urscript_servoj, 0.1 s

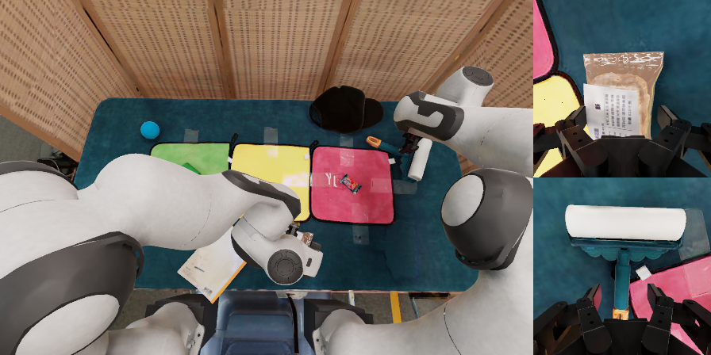R joints -24 32 4 -107 -3 139 47, 603 -473 83, 1 0 -100, -94 35 -1, 57. L joints 8 23 -50 -150 91 158 -63, 258 -80 29, 25 -9 -96, -91 31 -27, 85. Camera 159 -14 879, 35 1 -94, 4 -100 0
servoj([-0.4123, 0.5515, 0.0613, -1.8681, -0.0446, 2.4281, 0.8170]) # right
rq_move(83) # right
servoj([0.1313, 0.3933, -0.8813, -2.6184, 1.5916, 2.7540, -1.0978]) # left
rq_move(0) # left

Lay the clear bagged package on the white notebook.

servoj([-0.4123, 0.5515, 0.0613, -1.8681, -0.0446, 2.4281, 0.8187]) # right
servoj([0.1029, 0.4507, -0.8542, -2.5956, 1.6453, 2.7242, -1.1354]) # left
